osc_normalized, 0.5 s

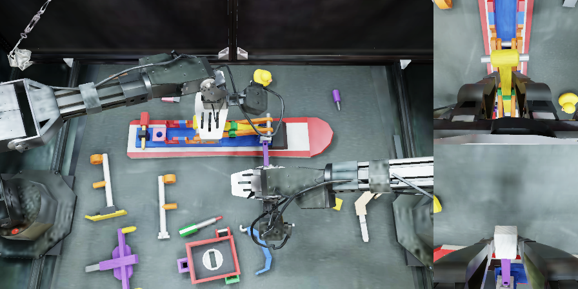R 84 -83 51, 25 -5 -97, -4 100 -7, 23. L 198 43 99, 0 -6 -100, 100 1 0, 15. Camera -127 -7 849, 35 5 -94, 3 -100 -4

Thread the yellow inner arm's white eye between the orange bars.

[0.000, 0.000, 0.000, 0.000, 0.000, 0.000, 0.60, 0.000, -0.003, 0.021, 0.000, 0.000, 0.000, 0.97]
